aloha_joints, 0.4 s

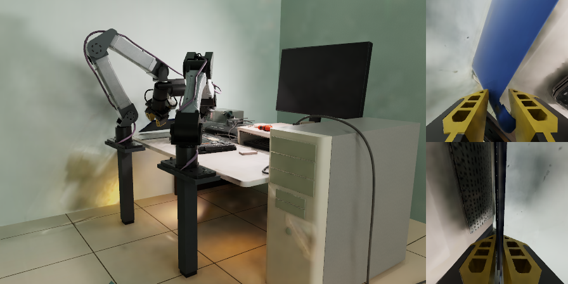R joints 48 141 101 9 -36 -110, 348 304 79, 2 91 -41, 0 41 91, 6. L joints -9 65 34 -56 -35 -31, 172 298 81, 13 56 -82, 42 -78 -47, 31. Camera -510 -1056 278, 58 79 -19, 81 -59 0
[-0.156, 1.140, 0.592, -0.976, -0.612, -0.535, 0.33, 0.840, 2.456, 1.764, 0.161, -0.637, -1.916, 0.07]

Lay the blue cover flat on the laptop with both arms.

[-0.256, 1.013, 0.591, -1.060, -0.670, -0.482, 0.27, 0.836, 2.277, 1.462, 0.420, -0.502, -1.786, 0.00]
